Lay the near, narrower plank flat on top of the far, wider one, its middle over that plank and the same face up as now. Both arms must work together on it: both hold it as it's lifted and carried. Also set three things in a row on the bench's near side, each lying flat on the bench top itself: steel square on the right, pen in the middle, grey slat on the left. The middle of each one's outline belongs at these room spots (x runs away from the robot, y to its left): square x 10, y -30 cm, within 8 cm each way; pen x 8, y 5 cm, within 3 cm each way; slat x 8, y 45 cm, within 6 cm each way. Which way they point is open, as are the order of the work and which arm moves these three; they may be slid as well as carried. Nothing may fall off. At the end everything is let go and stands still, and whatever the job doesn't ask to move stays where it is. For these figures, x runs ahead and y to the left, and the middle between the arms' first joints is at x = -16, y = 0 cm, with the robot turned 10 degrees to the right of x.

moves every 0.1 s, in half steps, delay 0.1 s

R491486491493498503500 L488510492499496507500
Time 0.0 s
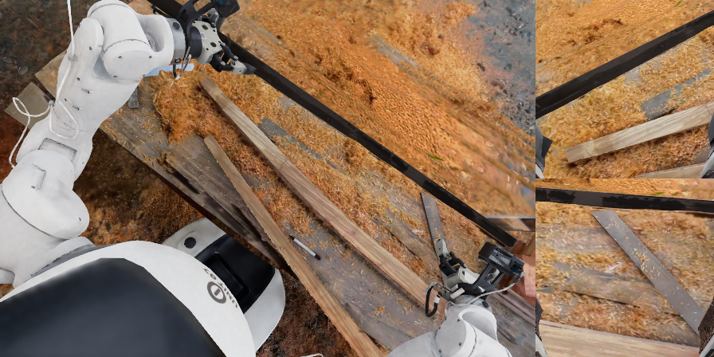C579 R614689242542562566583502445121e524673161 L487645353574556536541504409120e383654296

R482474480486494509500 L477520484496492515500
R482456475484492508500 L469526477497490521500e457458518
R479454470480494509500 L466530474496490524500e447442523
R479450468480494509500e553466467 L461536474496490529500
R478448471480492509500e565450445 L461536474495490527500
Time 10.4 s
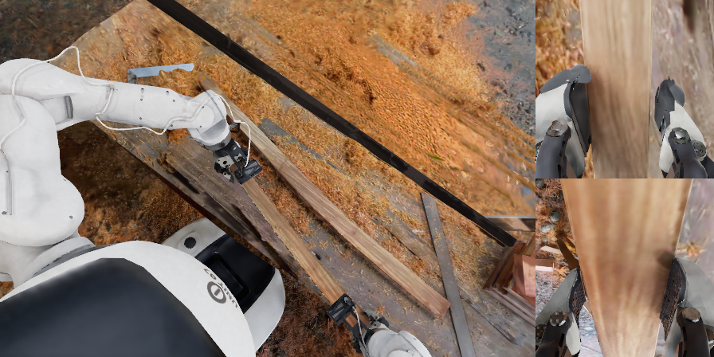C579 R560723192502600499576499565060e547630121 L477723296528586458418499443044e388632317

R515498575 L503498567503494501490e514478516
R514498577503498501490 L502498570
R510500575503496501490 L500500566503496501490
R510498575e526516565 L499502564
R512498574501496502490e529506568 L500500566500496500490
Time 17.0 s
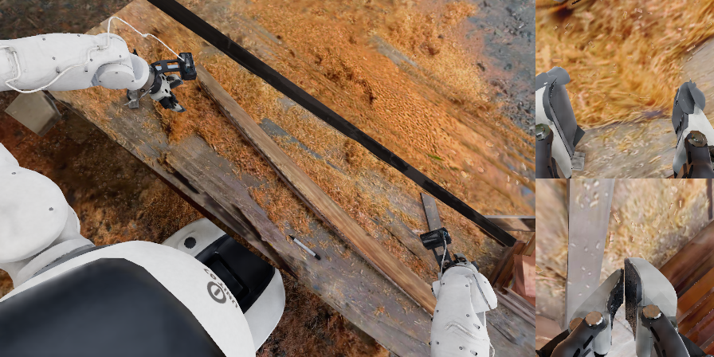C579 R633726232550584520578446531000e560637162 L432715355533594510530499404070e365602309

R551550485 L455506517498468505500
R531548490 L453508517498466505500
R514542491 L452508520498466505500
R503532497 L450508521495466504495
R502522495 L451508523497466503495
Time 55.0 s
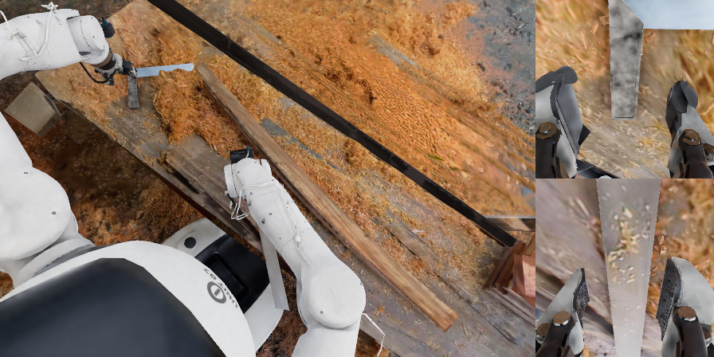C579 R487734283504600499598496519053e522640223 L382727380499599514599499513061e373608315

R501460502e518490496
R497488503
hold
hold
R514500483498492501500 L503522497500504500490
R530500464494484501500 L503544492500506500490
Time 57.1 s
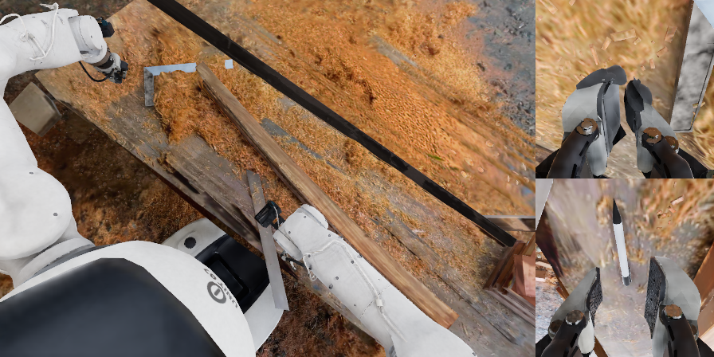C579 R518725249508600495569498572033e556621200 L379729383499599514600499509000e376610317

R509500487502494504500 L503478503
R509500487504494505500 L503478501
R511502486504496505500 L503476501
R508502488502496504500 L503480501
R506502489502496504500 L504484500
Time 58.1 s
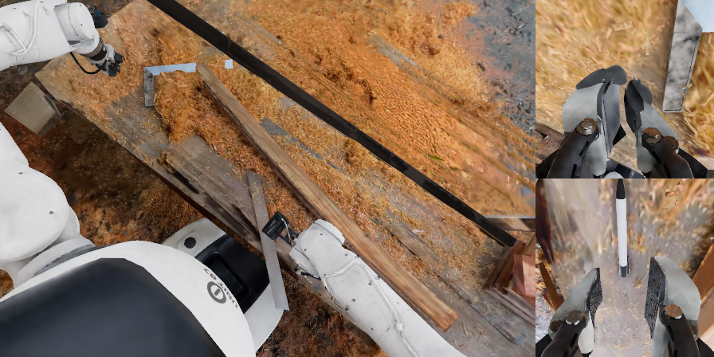C579 R523725245502600500563499577033e560619192 L379720383500599514600499509000e371606314

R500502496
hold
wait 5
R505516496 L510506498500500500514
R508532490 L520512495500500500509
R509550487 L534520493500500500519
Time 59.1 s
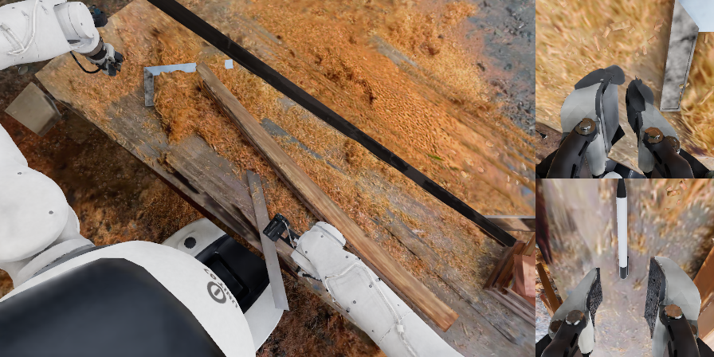C579 R523727244502600501563498578033e560619191 L380720384500599515600499509006e371605314

R506558489 L538524491498500501513
R501552493 L540526490498502501522
R497544495 L538526491500502500515
R497530499e493526499 L537526489500500500522
R497522499e496522495 L537526489498500501515
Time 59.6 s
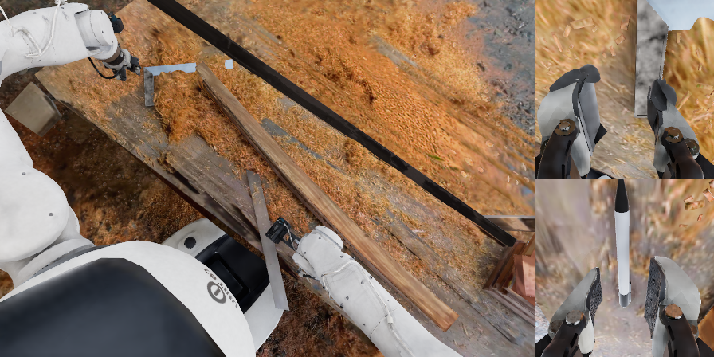C579 R525738242502600500563498578033e559625192 L390725382500599515600499509036e374608316

R498514501 L533524491498502501518
R500510500 L528520494500502500511
R498506501501500502495 L511510495500500500506
R498502501501500502495 L503506497
R498502501500500500490 L499502498
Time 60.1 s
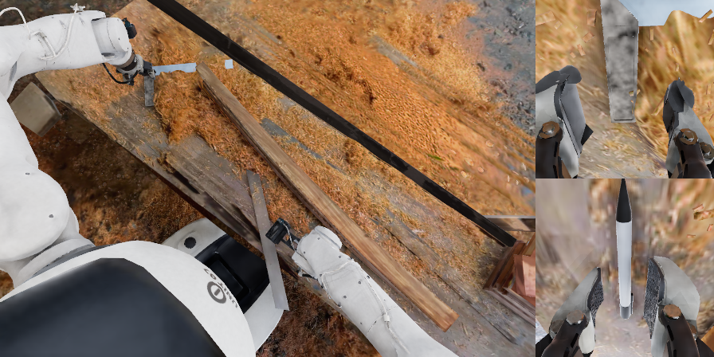C579 R524741242502600500563499578030e558628192 L397729381500599514600499509057e377610318

R500502500500500500490
R500502500500500500490
R500502500500500500490
R500502500500500500490
R500502500500500500492
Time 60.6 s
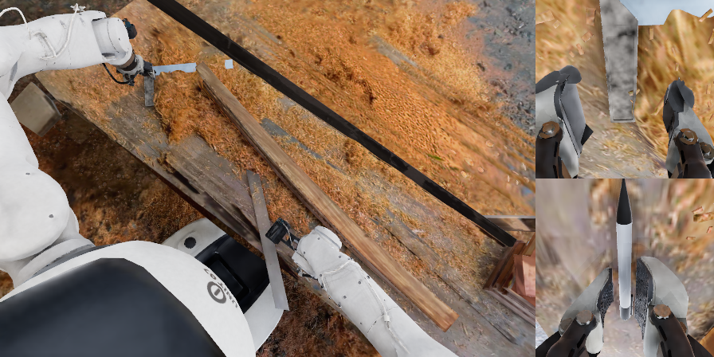C579 R524741242501600500563499578014e558628191 L397729381500599514600499509057e378610318

R500500500500500500494
R500500500500500500495
R500500500500500500495
R500500500500500500495
R500500500500500500505
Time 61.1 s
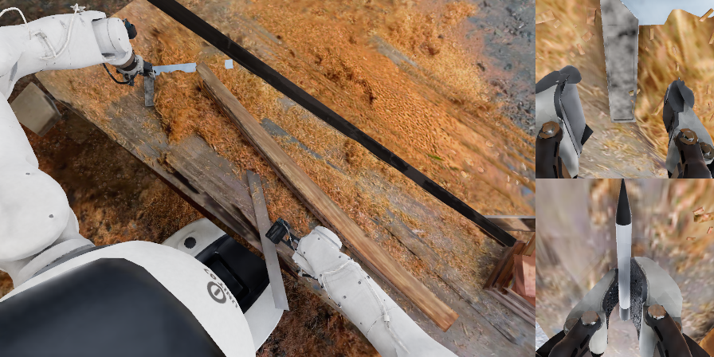C579 R524741242501600500563499578008e558628191 L397729381500599514600499509057e378610318

R500480500
R500464500
R502458504
R500474504
R499480503
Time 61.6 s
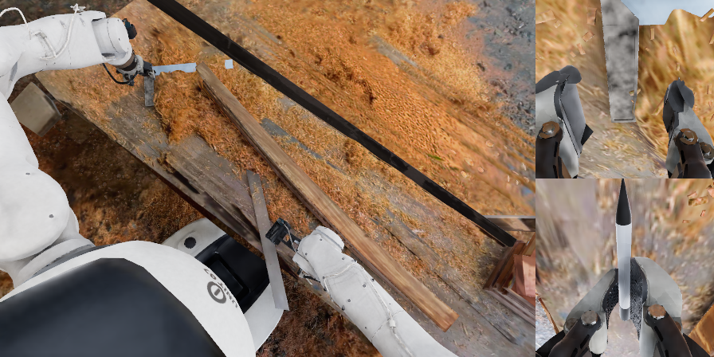C579 R524736242501600500563499578008e560625190 L396729381500599514600499509057e378610318

R500478500
R502478504
R502482504
R499484503
R499484503
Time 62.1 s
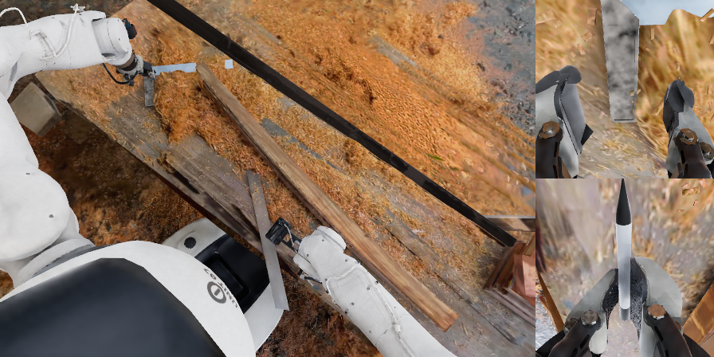C579 R524732242501600500563499578008e561623189 L396729381500599514600499509057e378610318

R499484503
R502484504
R501488502
R501494502
hold
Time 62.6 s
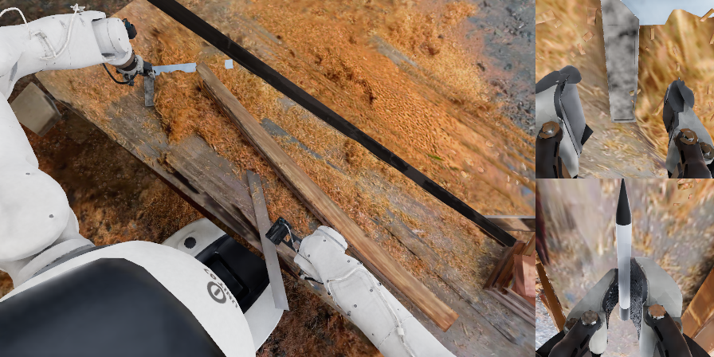C579 R524729242501600500563499578008e561621189 L396729381500599514600499509057e378610318

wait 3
L498520501500502500494
L498540501500502500494
L497550497499502503495
L497550497
L497538499
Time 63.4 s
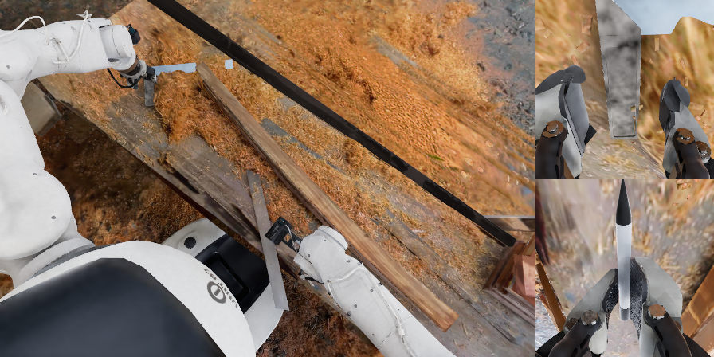C579 R524729242501600500563499578008e561621189 L396736381500599514600499508051e382614319

L497528499
L498516501
L500512500
L501506502502500499460
L501502502502500499460
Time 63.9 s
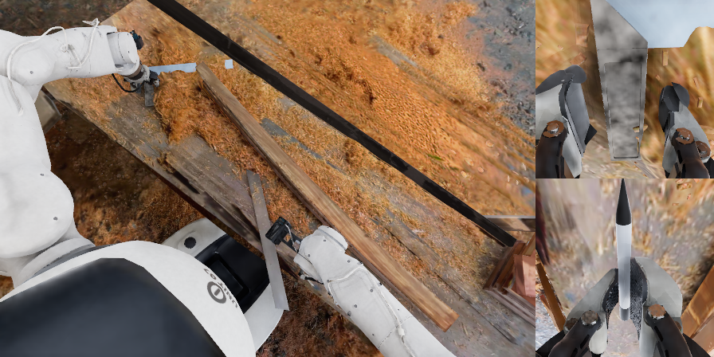C579 R524729242501600500563499578008e561621189 L396742381500599514600499508050e385618320

L504502498499502498462
L504502498499502498469
L504502498500500500470
L504502498500500500470
L495490503
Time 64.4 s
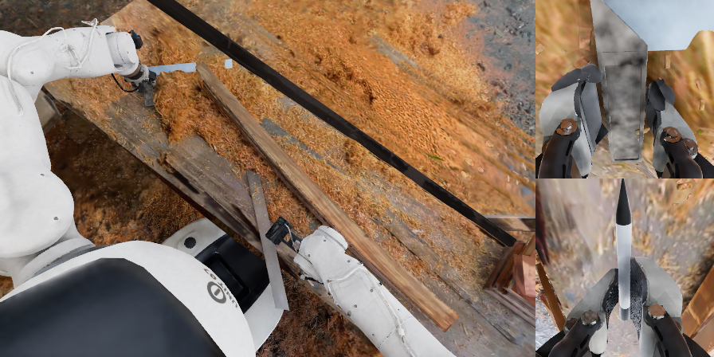C579 R524729242501600500563499578008e561621189 L395742381500599514600499508031e385618320

L485478507
L471458518
L463446526
L478426519
L496412511
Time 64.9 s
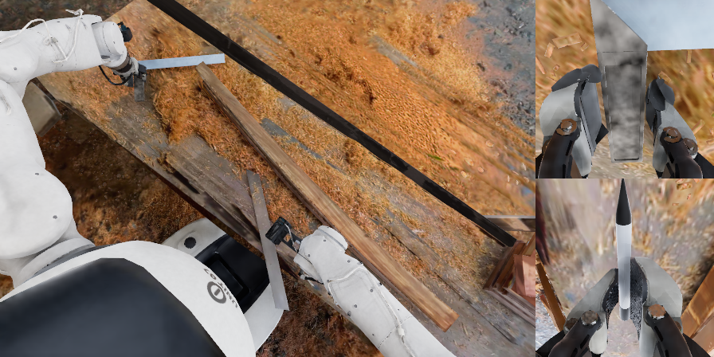C579 R524729242501600500563499578008e561621189 L388733383499599513600500507031e381614319

L514418507
L516432506
L513462505
L510486507
L508496503
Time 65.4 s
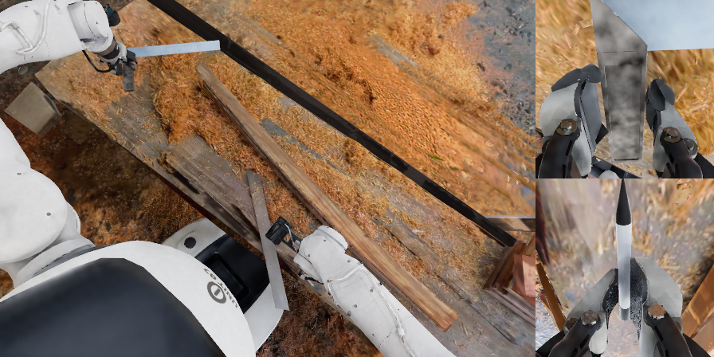C579 R524729242501600500563499578008e561621189 L388719384499599514600500508031e372606315

L506496504
L506496504
L504496505
L504496505
L504496505
L504496505
L504496505
L504498505
L503498503
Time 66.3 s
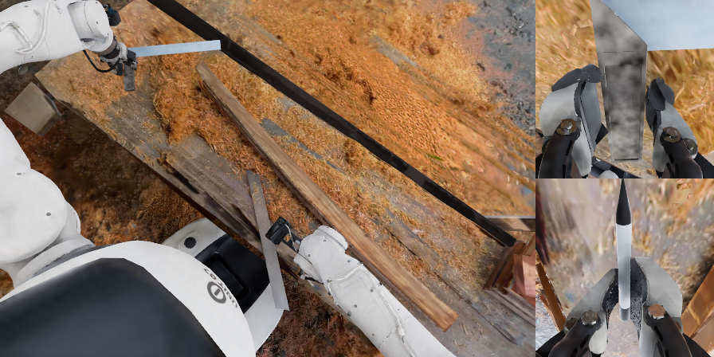C579 R524729242501600500563499578008e561621188 L389719384500599514600499508031e372606314

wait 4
R514494487500502500500 L520502477502506499490
R528486476500504500500 L541504455504510498490
R537484470499506498500 L554506440501514497490
R526490479 L538502458501510497490
R527490477 L536502459501508497490
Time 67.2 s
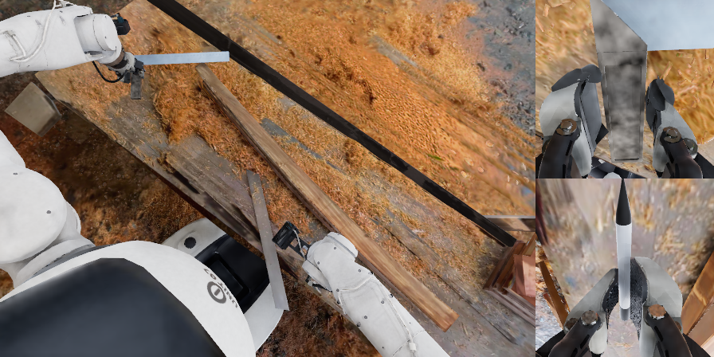C579 R529726238501600500565499576008e563619184 L395719377501599516600499502031e369604312

R532488470500502500500 L542502452504510498490
R538486467500506500500 L553504442503514497490
R536484468e508492446 L552504441503514497490
R538484467500504500500e507494444 L547506439503514497490
R534484469502506499500 L545506440501514497490
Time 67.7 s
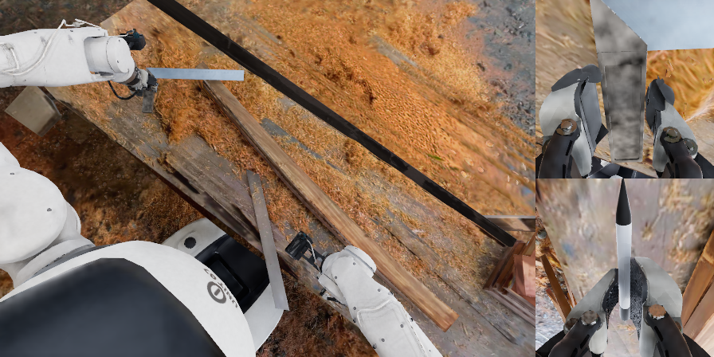C579 R537723230502600500567499575008e566615173 L407720365505598520600496491031e365602309

R537484470502506499500 L545506440501512497490
R536484468 L547506439501512497490
R538484467500506500500 L547508436501514497490
R525490477 L531506457502510499490
R525490477 L532506454502510499490
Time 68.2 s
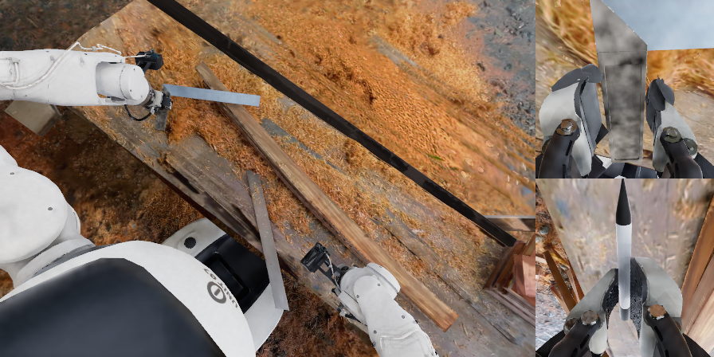C579 R546719223502600500570499571008e566612160 L418720352510597521598494481031e365602308

R529488471500504500500 L540506448502512499490
R536486468500506500500 L549506435498514496490
R536484468 L548506438500514496490
R538484469500504500500 L546506437503514497490
R537486470500506500500e488502450 L546506437501514497490
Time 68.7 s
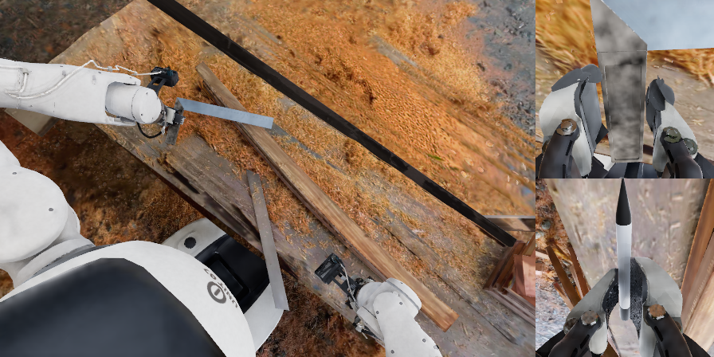C579 R554715216501600500572499570008e565610150 L429721340514596523595493471031e366603310

R538486467500506500500e486506451 L547506436499512498490
R538484467500506500500 L548506438501512497490
R537484470501506497500 L547506436501514497490
R539484471501506497500 L547508434501514497490
R538484467500506500500 L547508436501514497490
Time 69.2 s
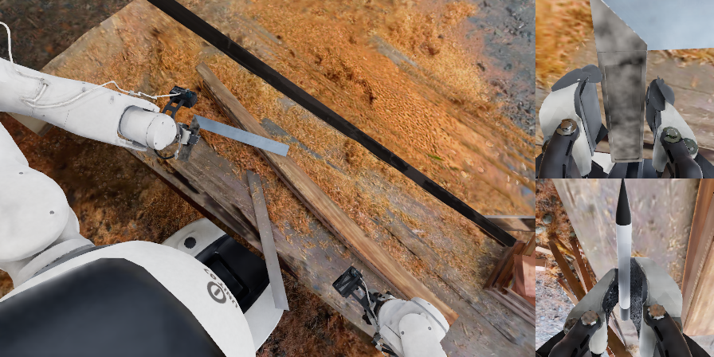C579 R563711208502600500575499567008e561610139 L441722326519595524592492461031e371606314

R538484469500506500500 L546506437499514498490
R536486472 L546506437499514498490e526536512
R532488474500504500500 L550506437498512496490e527540512
R529488473500506500500 L550506437498512496490
R519494484 L548506438499512498490
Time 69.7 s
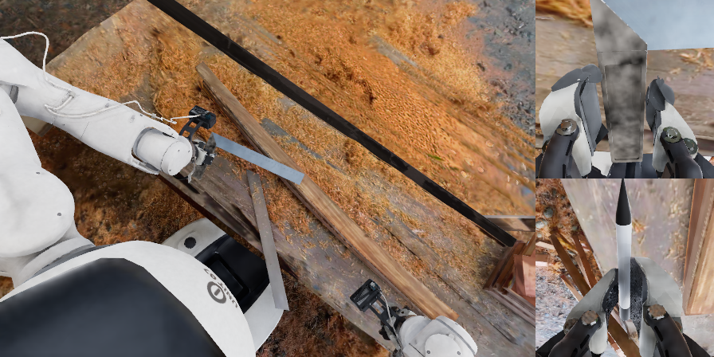C579 R571707200501600500577499564008e558609132 L453723312523594523587491451031e379614318

R508498494 L551504439501512497490
L554504435500514496490
L534502455498510496490
L533502456497508499490
L542504452500508500490
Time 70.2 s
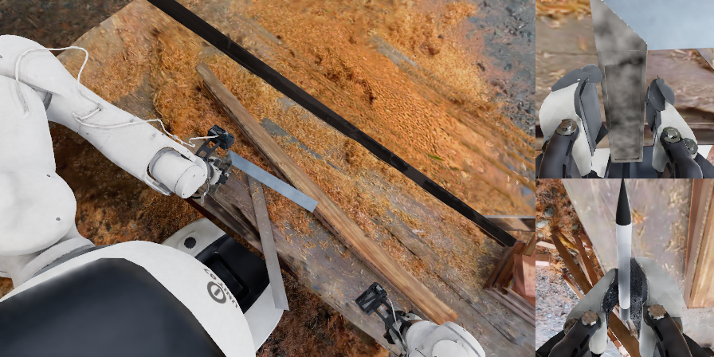C579 R573707199501600500578499563008e557609130 L464724300527594521582490443031e390622321

L555504439501512497490
L536502463502510499490
L537502465500510500490
L542506458500508500490
L554504444501512497490
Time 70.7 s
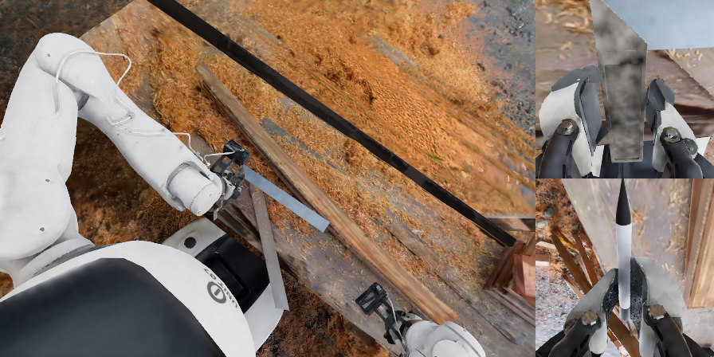C579 R573707199501600500578499563008e557609130 L474725289528594520578490438031e407625324

L534502464501508497490
L536504463500508500490
L544506457499506503490e582504491
L556504445500510500490
L538502469502508499490
